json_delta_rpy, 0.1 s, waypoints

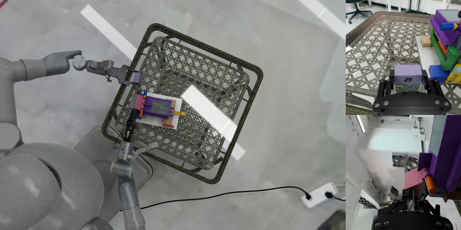R 394 35 172, 83 56 1, 4 -4 -100, 10. L 509 173 82, 54 -80 -26, -83 -56 0, 50. Camera 414 -191 1491, 7 7 -99, 71 -70 0

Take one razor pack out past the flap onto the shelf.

{"right": {"position": {"x": -1.8, "y": 2.3, "z": -4.7}, "rotation": {"roll": -6.9, "pitch": -4.6, "yaw": 0.3}, "grip": 0.06}, "left": {"position": {"x": -0.1, "y": -0.1, "z": -2.3}, "rotation": {"roll": -0.1, "pitch": 0.0, "yaw": 0.1}, "grip": 0.10}}
